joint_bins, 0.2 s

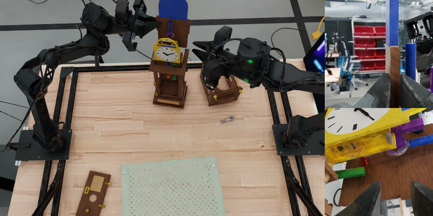R joints -20 72 61 2 18 -70, 197 -85 372, 61 78 -15, 33 -8 94, 21. L joints 50 109 79 59 58 -25, 278 32 397, -19 -95 24, -98 20 0, 6. Camera -287 1 1009, 41 3 -91, -1 -100 -4

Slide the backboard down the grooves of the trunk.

128 128 128 128 128 128 66 128 126 124 129 128 128 0
